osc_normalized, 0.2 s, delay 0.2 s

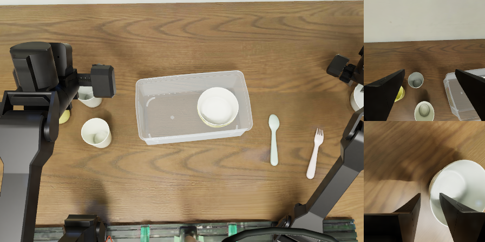R 427 -512 48, 2 -29 -96, -61 -77 22, 31. L 349 247 304, 78 -2 -63, -2 -100 0, 86. Camera 31 30 888, 32 -1 -95, 0 -100 1

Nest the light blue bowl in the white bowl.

[-0.002, 0.001, -0.002, 0.000, 0.000, 0.000, 1.00, 0.000, 0.000, 0.000, 0.000, 0.000, 0.000, -1.00]
